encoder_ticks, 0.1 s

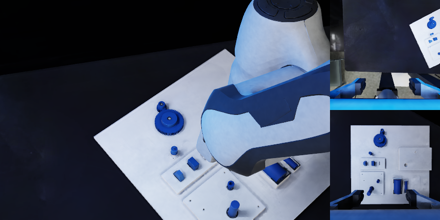R joints 7 2 2 -149 -1 151 28, 436 -184 158, 0 0 -100, 45 -89 0, 77. L joints 0 -38 1 -160 0 119 46, 321 258 307, -4 0 -100, 0 -100 0, 78. Camera 128 27 750, 54 -13 -83, -23 -97 0
2123,2074,2071,357,2039,3765,2363,77,2052,1616,2059,233,2053,3407,2573,78

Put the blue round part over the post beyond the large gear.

2120,2074,2072,361,2044,3763,2352,78,2052,1616,2059,233,2053,3407,2573,78
